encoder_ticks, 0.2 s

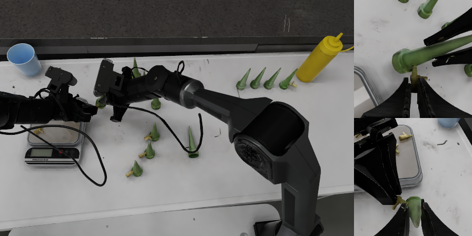R joints 39 123 -86 56 27 -86, 373 115 98, 25 69 -68, 97 -21 15, 13. L joints -1 100 -46 -72 41 81, 351 153 76, 34 -61 -72, -56 -74 37, 7. Camera 2 5 718, 44 -11 -89, -8 -99 9
2490,3444,1074,2689,2352,1072,13,2034,3191,1523,1231,2520,2974,7

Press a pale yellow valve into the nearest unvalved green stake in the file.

2490,3444,1076,2695,2351,1067,0,2030,3197,1518,1229,2517,2977,0
